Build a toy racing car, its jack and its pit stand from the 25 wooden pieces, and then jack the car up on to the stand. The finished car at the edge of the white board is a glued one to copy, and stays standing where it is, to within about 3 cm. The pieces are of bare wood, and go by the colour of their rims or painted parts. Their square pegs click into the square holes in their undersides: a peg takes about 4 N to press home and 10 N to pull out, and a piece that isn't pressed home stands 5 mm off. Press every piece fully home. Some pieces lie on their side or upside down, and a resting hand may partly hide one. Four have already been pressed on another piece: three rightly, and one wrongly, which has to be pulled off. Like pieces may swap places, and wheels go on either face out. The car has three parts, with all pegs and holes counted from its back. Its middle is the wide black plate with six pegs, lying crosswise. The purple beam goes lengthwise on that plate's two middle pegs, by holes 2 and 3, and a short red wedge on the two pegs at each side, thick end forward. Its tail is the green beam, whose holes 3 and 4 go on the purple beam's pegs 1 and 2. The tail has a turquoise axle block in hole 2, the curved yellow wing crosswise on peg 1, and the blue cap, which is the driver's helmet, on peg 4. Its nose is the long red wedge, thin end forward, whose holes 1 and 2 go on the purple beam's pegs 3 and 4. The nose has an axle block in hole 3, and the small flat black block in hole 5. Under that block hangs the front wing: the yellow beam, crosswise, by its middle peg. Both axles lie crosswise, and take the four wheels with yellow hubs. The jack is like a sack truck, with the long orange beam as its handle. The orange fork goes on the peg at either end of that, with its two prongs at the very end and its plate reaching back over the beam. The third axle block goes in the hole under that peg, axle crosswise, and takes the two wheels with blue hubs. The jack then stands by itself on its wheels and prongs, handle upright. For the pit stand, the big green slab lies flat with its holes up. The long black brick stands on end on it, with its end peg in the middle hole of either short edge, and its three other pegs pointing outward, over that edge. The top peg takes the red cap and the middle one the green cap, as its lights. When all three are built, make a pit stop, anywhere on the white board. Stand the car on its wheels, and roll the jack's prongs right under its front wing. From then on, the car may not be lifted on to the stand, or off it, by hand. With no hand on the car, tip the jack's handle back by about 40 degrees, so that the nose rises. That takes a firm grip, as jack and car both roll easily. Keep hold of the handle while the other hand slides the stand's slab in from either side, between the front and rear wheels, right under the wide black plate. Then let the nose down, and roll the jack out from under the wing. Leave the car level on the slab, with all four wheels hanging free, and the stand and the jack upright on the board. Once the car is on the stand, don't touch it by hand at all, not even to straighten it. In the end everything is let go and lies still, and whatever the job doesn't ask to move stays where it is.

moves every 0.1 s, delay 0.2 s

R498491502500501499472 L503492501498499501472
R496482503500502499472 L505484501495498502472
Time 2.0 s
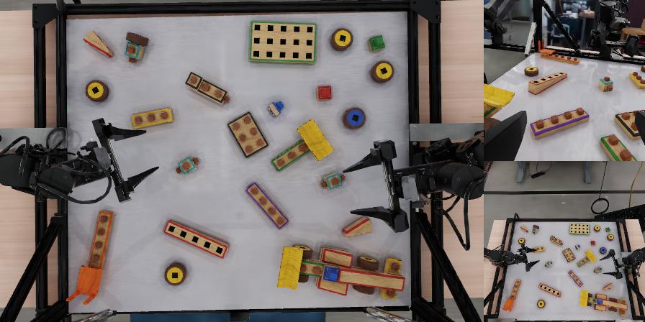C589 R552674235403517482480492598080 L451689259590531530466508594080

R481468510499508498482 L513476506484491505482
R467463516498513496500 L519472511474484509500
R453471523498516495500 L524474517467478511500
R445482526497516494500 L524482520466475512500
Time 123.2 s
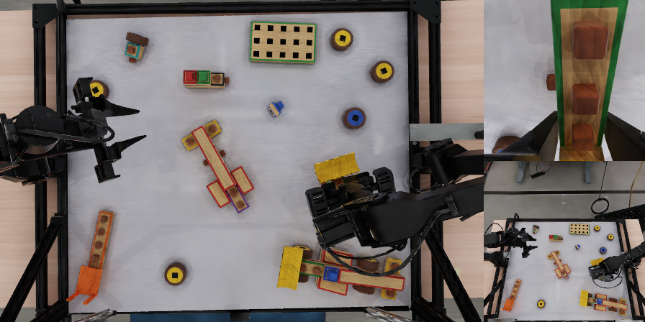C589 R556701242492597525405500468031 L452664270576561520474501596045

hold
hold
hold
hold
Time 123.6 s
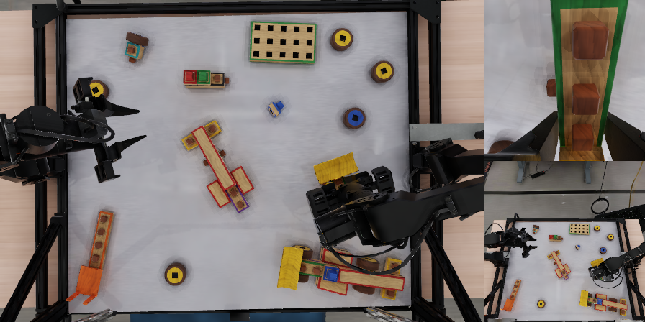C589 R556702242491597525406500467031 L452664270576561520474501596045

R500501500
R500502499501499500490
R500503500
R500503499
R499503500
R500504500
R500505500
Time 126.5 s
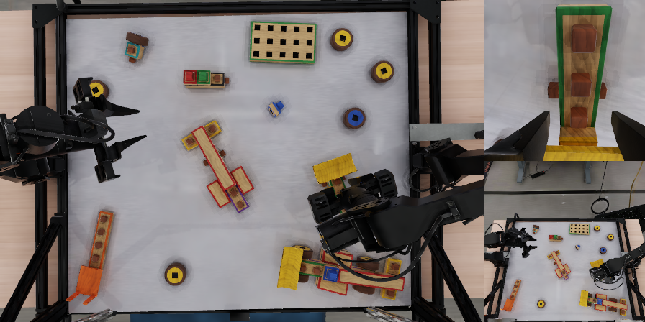C589 R557697239491596525406500466045 L452664270576561520474501596045

R508506474480499494500
R504510485488499497500
R501507495496500499500
R501503498
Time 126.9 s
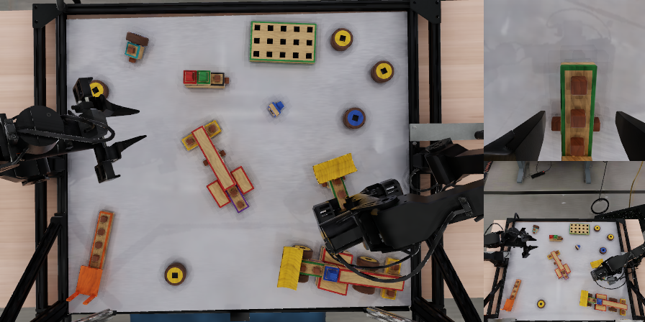C589 R561698230499600502406499466051 L452664270576561520474501596045

hold
hold
hold
hold
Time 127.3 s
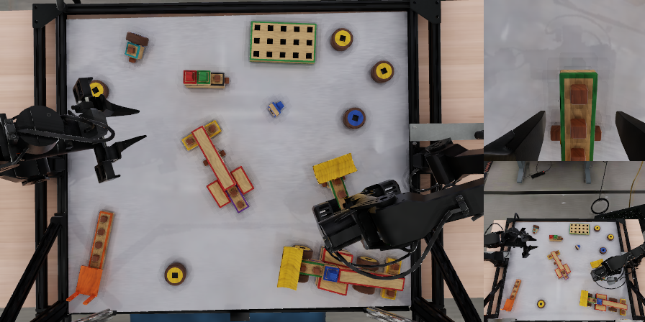C589 R561699229499600500406499467051 L452664270576561520474501596045

R500508501
R499516501
R499519500
R499516500
R500509500500500500460
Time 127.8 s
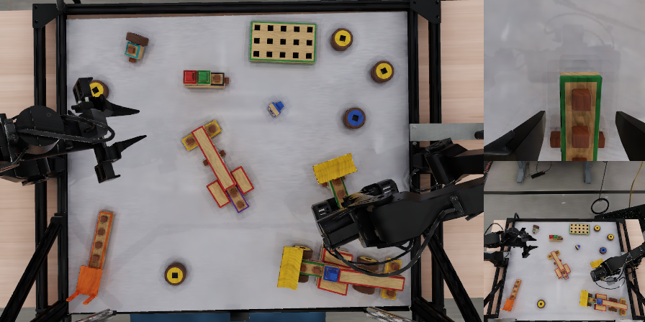C589 R561703230499600500406499467051 L452664270576561520474501596045

R500503500500500500460
R500500500500500500461
R500500500500500500470
R500500500500500500470
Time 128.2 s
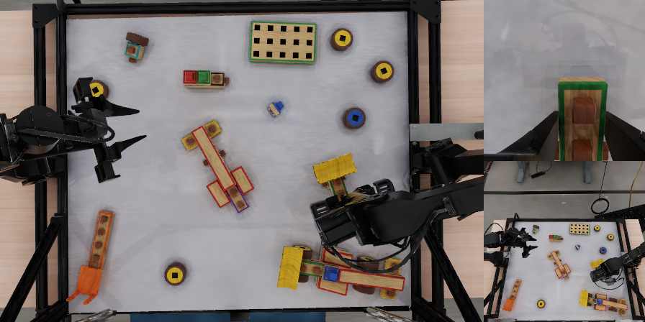C589 R561706230499600500406499467031 L452664270576561520474501596045

R500500500500500500470
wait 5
R499490500500502500490 L501496492501505502507
R498480500500504500490 L502491484501510504507
R486472498499519500490 L503499464503524507500
R476469497499534499490 L502511449505535510500
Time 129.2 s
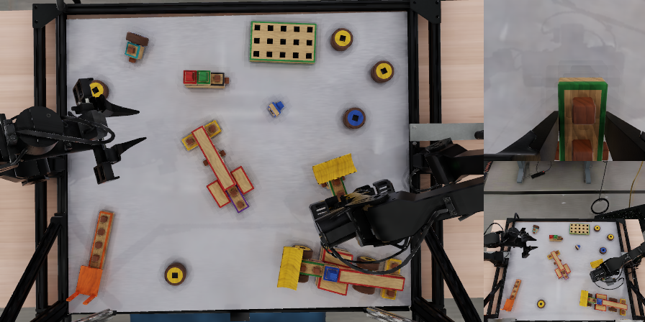C589 R560702229499600500405499469031 L453662268576563516480499598051

R468472496498545499490 L496521440506542510500
R467477497499548499490 L491525439505543509500
R467483498499548499490 L484529440504543508500
R466485499498548500490 L479528441503543507500
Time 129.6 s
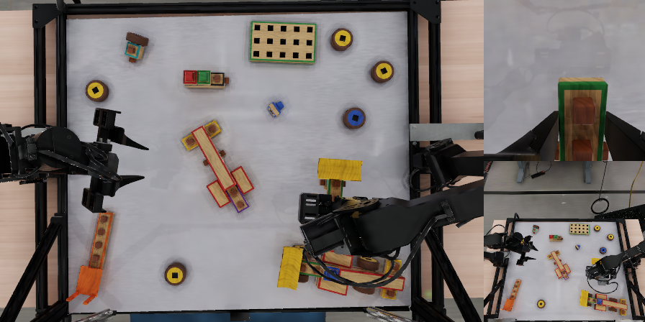C589 R549692227500600500403500524031 L453669246566573482533493594051

R467488499498548499490 L471528445502543505500
R466489500498548499490 L466529448501542504500
R467492501498548499490 L461529452499542504500
R467494502498548500490 L457528455497541503500
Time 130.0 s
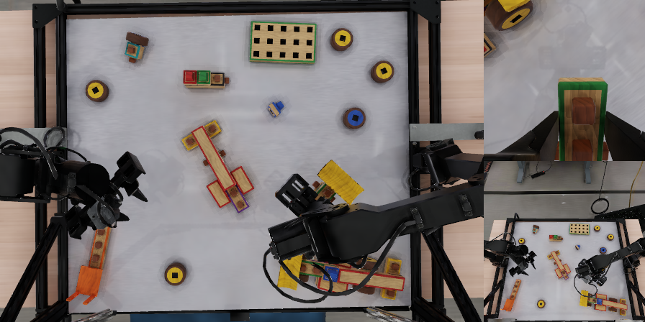C589 R535687226501600500439500579031 L443681223540578452581495558051

R467497503498548500490 L453528461495540502500
R466498504498548499490 L449529466494539502500
R467501505498548499490 L454529476494533502500
R468503506498548499490 L460528483494527501500
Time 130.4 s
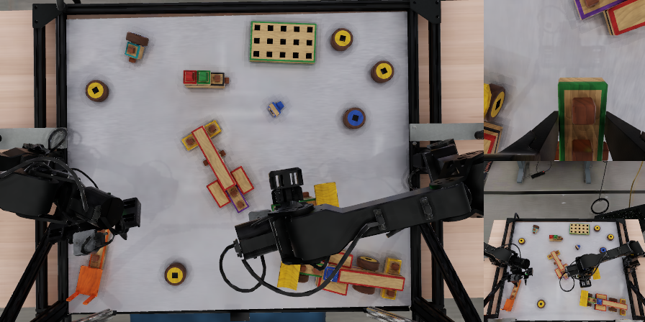C589 R521686226500600500501500600031 L426692206504576435600500506051

R468507506498548499490 L476523491496515501500
R466510507498548500490 L486519497498508501500
R468514507498542500490 L495510500
R470518506498536500490 L498503500
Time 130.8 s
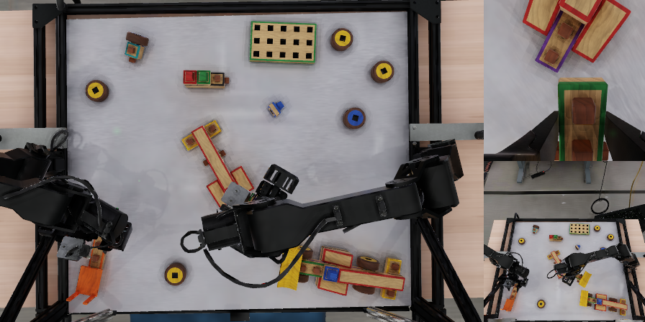C589 R507689228501600499564500577031 L415702201486572432598501480051

R478517503499521500490
R485515500500511500490
R493508499
R498503500
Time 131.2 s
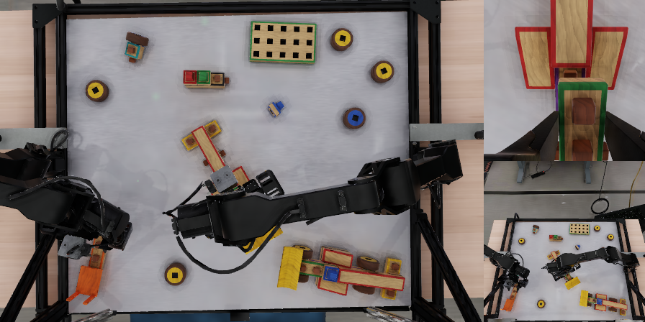C589 R498696230501600499586500551031 L414703201485572432598501479051

R500500500
hold
hold
hold
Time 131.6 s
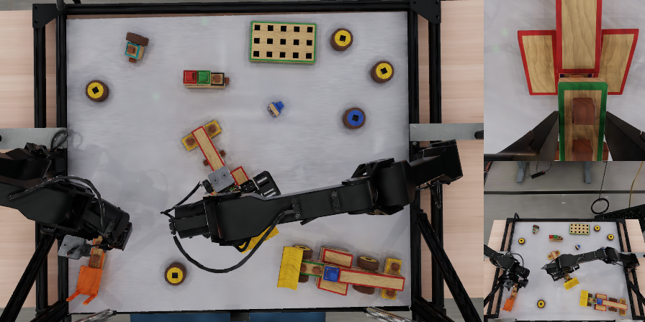C589 R497697230501600499587500550031 L414703201485572432598501479051

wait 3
R499505501 L500511501
R499512501 L500521501
R499514501 L499524501
R499513500 L500521501
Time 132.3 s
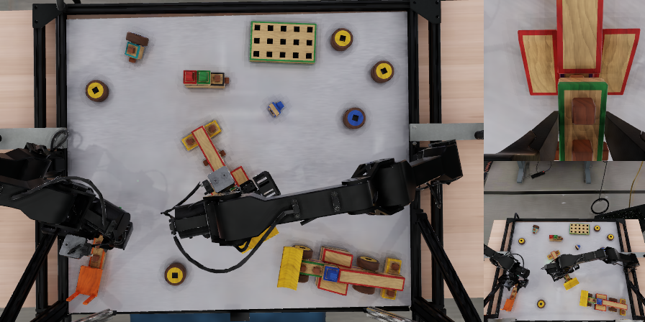C589 R497699230501600499587500550031 L414706201485572432598501479051

R500509500 L500512501500500500460
R500505500 L500503500499500500460
R500502500 L500500500499500500461
R500503500 L500500500500500500470
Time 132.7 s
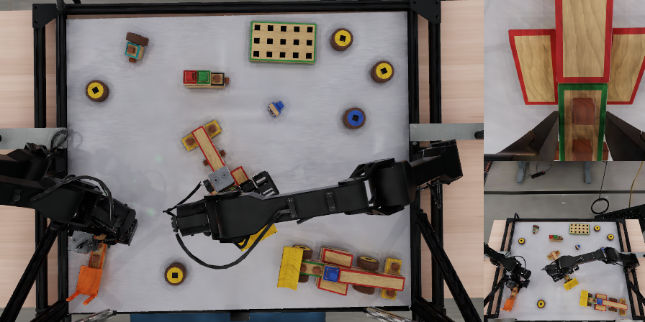C589 R497702230501600499587500550031 L414712202485572432598501479031

R500504500 L500500500500500500470
R499504500 L500500500500500500470
R500503500
hold
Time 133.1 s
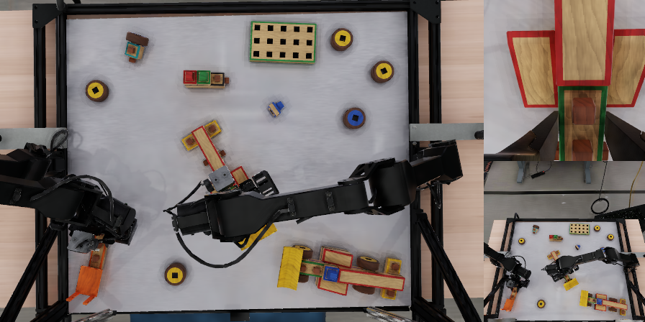C589 R497703230500600500587500550031 L414712202485571432598501479031

hold
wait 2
R500504500
R501508500
R501511500
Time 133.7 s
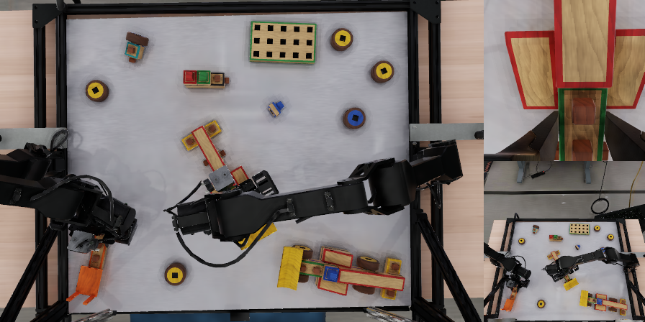C589 R497704230501600500587500550031 L414712202485571432598501479031

R501514501
R501511501
R502507501
R501501500
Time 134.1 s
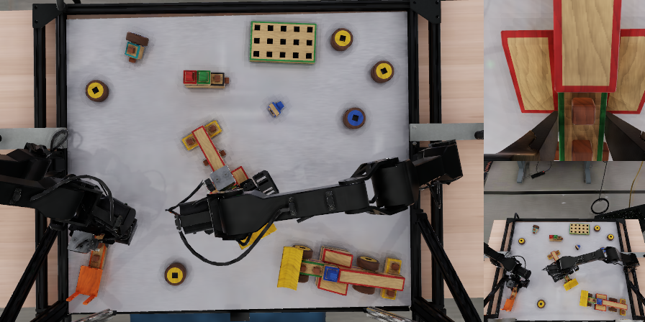C589 R497706230498600499587502550031 L414712202485571432598501479031

R500494500
R500496500
hold
hold
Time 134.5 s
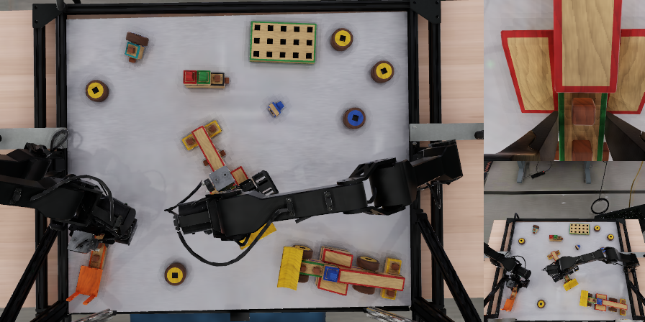C589 R497705230501600500587500550031 L414712202485571432598501479031

hold
R500500500500500500515 L501491500
R500499500500500500515 L503481500500499500490
R501491500500500500514 L519475511500489500490
R501482500 L534474521500479500490
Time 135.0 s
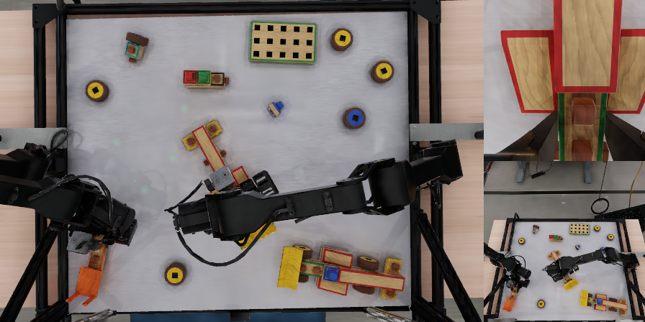C589 R497705230501600500587500550043 L414708202485572432598501479031

R507473501500498502500 L544483534500470500490
R515468503500495503500 L546492541500467500490
R524460505500485511500 L542503547500467500490
R529452506500477518500 L537508547500469500490
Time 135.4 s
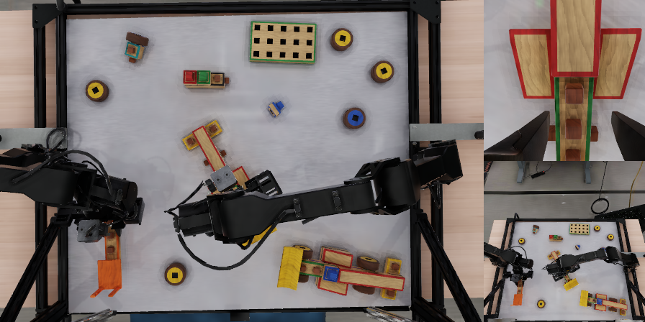C589 R500696230499600499585502552045 L430701215511571431599501517031

R536453507503469524500 L523519536500477500490
R541457508506466527500 L512526523500486500490
R545468509511466529500 L503523510500494501490
R547475509513467530500 L501517503
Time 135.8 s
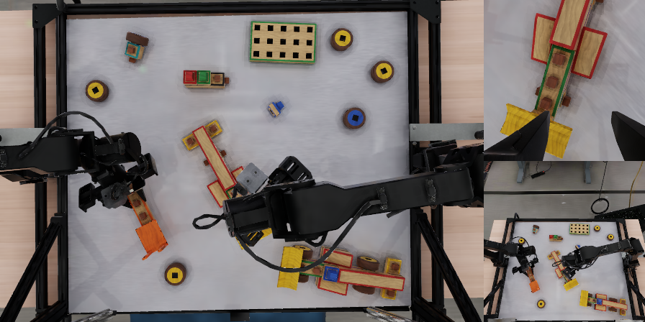C589 R513677233470595494555522581045 L440708230533571438588501548031

R547486508516469530500 L499509499
R546493508519471530500 L499503500
R538496508519476526500
R531495506517481523500
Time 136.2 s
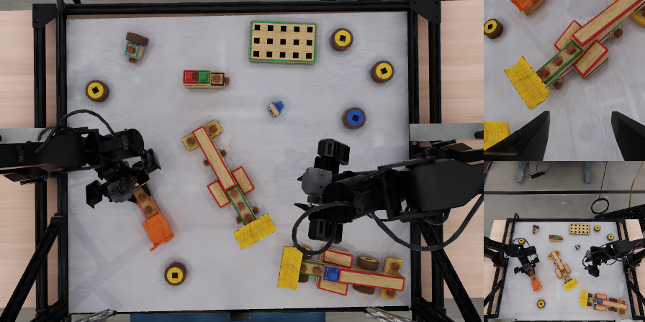C589 R532669237437577488503518598045 L440712230534572439587501549031

R520491503511489515500
R511488502506494508500
R504490501502498503500
R501497500
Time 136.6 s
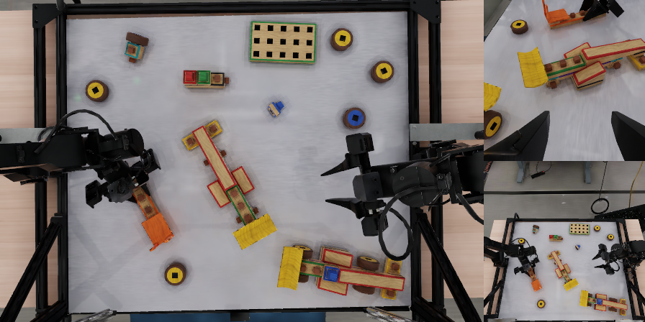C589 R540666238423562486482501598045 L440712230534572439587501549031

hold
hold
hold
hold
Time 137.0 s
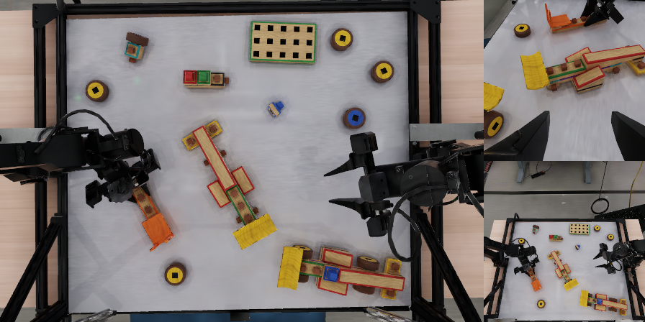C589 R540665238423562485481500598045 L440712230534572439587501549031

L500500500500500500515
L500500500500500500515
L497494506500500500514
L494487511
L492482516
L490480517
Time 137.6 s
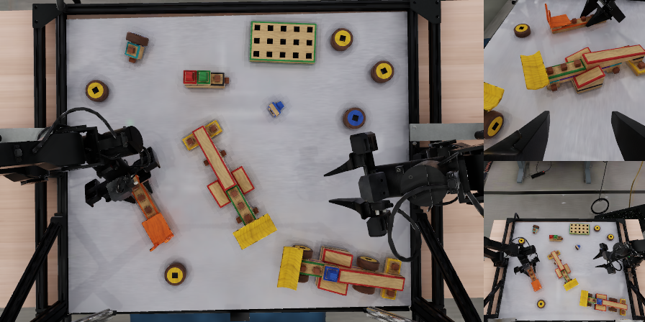C589 R540665238423562485481500598045 L439709233534572439587502550046

L495473523501499499500
L500467526501499498500
L507458528502498496500
L510452528502498494500
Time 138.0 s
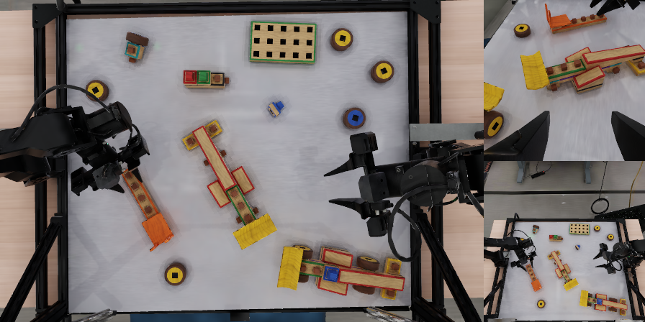C589 R540665238423562485481500598045 L436699241535572440586500550046

L513446524502497493526
L514443521502496492527
L516440513501496491517
L516438507499496491500
